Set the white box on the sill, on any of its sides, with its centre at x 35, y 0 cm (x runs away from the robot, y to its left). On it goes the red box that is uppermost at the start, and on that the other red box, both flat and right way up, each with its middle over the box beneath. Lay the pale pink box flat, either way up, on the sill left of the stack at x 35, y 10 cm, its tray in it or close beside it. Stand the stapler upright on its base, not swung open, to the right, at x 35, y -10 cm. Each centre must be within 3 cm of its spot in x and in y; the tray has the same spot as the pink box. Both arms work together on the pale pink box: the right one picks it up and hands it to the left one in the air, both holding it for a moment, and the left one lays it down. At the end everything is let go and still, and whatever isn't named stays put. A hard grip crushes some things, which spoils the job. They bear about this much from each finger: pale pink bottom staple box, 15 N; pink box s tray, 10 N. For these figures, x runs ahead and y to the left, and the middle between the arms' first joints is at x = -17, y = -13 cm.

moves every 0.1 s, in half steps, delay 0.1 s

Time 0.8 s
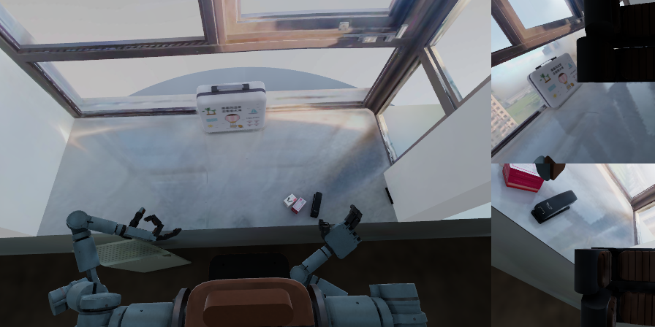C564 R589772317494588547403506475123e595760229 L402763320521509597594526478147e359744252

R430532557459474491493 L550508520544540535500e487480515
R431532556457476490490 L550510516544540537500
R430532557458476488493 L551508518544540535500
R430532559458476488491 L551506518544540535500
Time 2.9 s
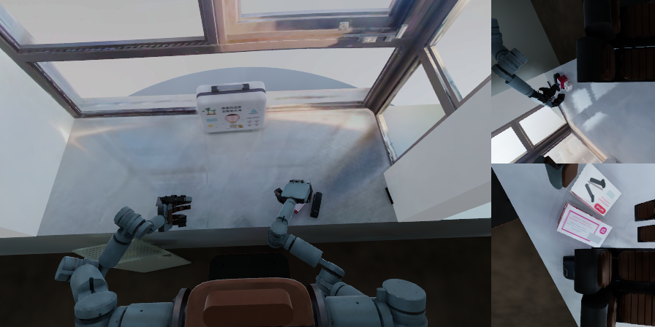C564 R553792347515592463425486435086e574750263 L435768332599498514501600509147e364739263

R495534505 L506502502512512510500
R500544500 L508502502517516513500
R501538498 L512502503524524519500
R501532498 L513502504531530523500
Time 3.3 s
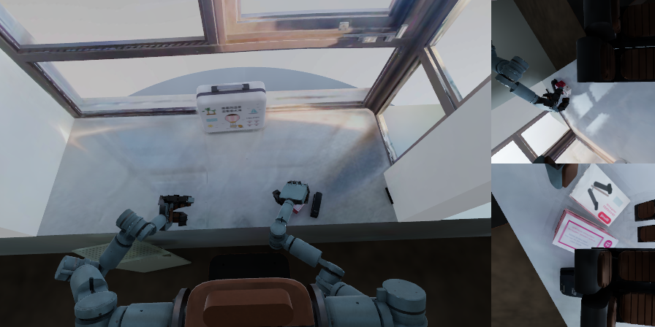C564 R552800348516592464427486434086e574750263 L437768332600505503494598520147e363739262

R504518507500498500485e509498511 L515502506538534527500
R509506513500498500484e514496516 L517504505541540532500
R511502513500500500481 L518504503538538529500
R508502510500500500484 L515504504535532524500
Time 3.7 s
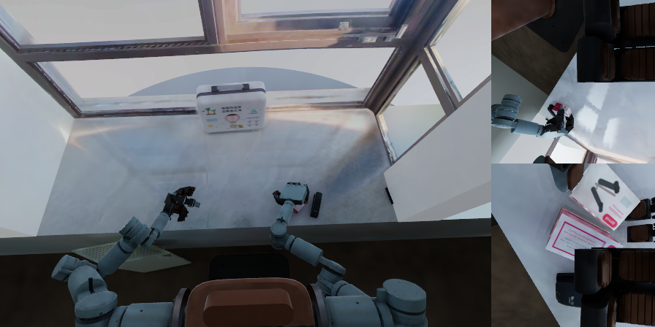C564 R552803349516592464427486433063e575750264 L440768334594529481484585550147e361739259

R505486505 L512504503526526520500e485488496
R502470501 L508504500519520516500e487486501
R499464502 L504502501512512510500
R499464502 L504500501507506504500
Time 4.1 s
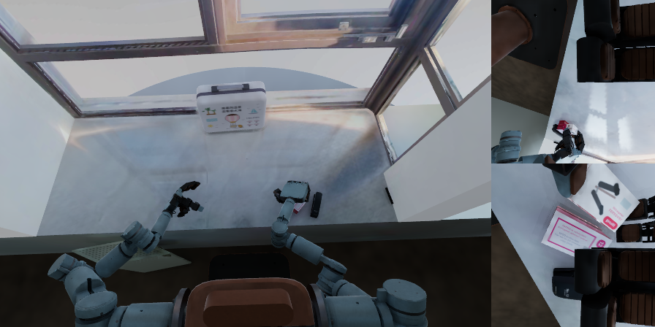C564 R553799350516592464428486432053e576750265 L443769334584545471484572567147e358737258

R498478499
R498494499
hold
hold
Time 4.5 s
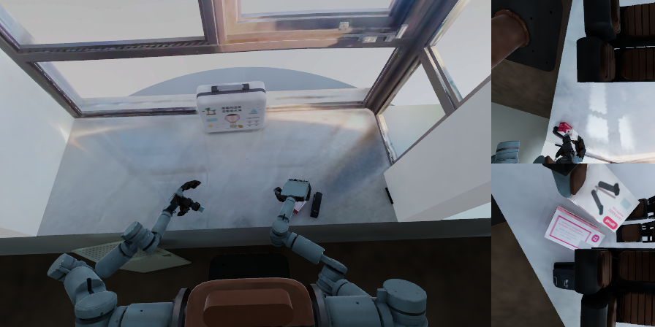C564 R553795350516592464428486433053e576750265 L443768334583547471484571569147e358737258

R490490497500498500500
R481480495500496500500
R450486486500484500500
R423496477500474500500
R407506470500468500500
